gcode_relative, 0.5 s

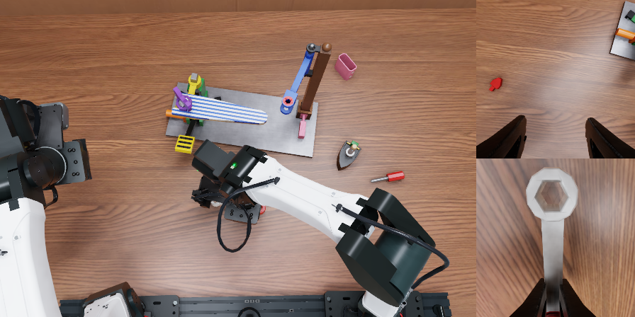R 216 8 53, 1 -4 -100, 98 -21 2, 11. L 269 322 232, 45 4 -89, 10 -99 1, 47. Camera 27 32 912, 33 -1 -95, -2 -100 0

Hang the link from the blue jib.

T1 G91 G1 X6.5 Y-7.9 Z33.3 A5.1 B-11.4 C11.7 S0.0
T2 G91 G1 X-9.0 Y-53.2 Z4.1 A-6.7 B3.8 C-8.5 S47.0
